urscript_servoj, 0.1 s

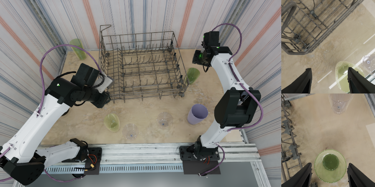R joints -1 101 93 -45 7 13, 463 -339 202, 58 -14 -80, -28 -96 -4, 46. L joints -31 66 74 -71 4 7, 218 161 236, 36 -28 -89, -63 -78 -1, 46. Camera -111 -4 845, 49 0 -87, -1 -100 -1
servoj([-0.0175, 1.7646, 1.6165, -0.7922, 0.1275, 0.2277]) # right
rq_move(127) # right
servoj([-0.5372, 1.1542, 1.2992, -1.2351, 0.0721, 0.1300]) # left
rq_move(127) # left

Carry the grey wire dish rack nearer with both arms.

servoj([0.0162, 1.8271, 1.7037, -0.7685, 0.0932, 0.1652]) # right
rq_move(126) # right
servoj([-0.4737, 1.2691, 1.4504, -1.3006, 0.0153, 0.0210]) # left
